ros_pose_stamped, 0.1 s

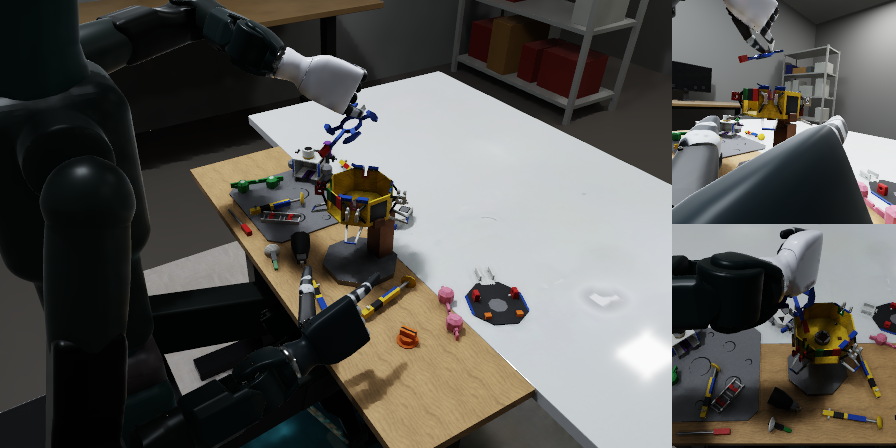R 340 -211 150, 69 67 29, 68 -73 8, 96, tips -20 13 210, -14 127 207, -28 67 143, -46 80 131, -69 90 130. L 513 26 304, 70 11 -70, 26 -96 11, 9, tips 9 79 216, 3 110 212, 16 74 153, 34 84 140, 58 94 142. Camera -34 -789 747, 42 69 -58, 85 -52 -1
right_pose: {position: {x: 0.3400, y: -0.2114, z: 0.1500}, orientation: {x: -0.542, y: -0.247, z: -0.756, w: 0.272}}
right_gripper: {position: 0.0960}
right_thumb: {thumb_x: -0.0204, thumb_y: 0.0135, thumb_z: 0.2100}
right_index: {index_x: -0.0143, index_y: 0.1274, index_z: 0.2075}
right_middle: {middle_x: -0.0279, middle_y: 0.0668, middle_z: 0.1432}
right_ring: {ring_x: -0.0458, ring_y: 0.0799, ring_z: 0.1308}
right_little: {little_x: -0.0692, little_y: 0.0896, little_z: 0.1300}
left_pose: {position: {x: 0.5129, y: 0.0264, z: 0.3036}, orientation: {x: -0.911, y: -0.143, z: -0.387, w: 0.002}}
left_gripper: {position: 0.0089}
left_thumb: {thumb_x: 0.0094, thumb_y: 0.0794, thumb_z: 0.2164}
left_index: {index_x: 0.0027, index_y: 0.1103, index_z: 0.2125}
left_middle: {middle_x: 0.0157, middle_y: 0.0735, middle_z: 0.1529}
left_ring: {ring_x: 0.0342, ring_y: 0.0842, ring_z: 0.1405}
left_little: {little_x: 0.0582, little_y: 0.0942, little_z: 0.1422}

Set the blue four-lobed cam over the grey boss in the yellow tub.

right_pose: {position: {x: 0.3398, y: -0.2116, z: 0.1497}, orientation: {x: -0.541, y: -0.245, z: -0.757, w: 0.273}}
left_pose: {position: {x: 0.5174, y: -0.0087, z: 0.3134}, orientation: {x: -0.898, y: -0.090, z: -0.430, w: 0.002}}
left_gripper: {position: 0.0000}
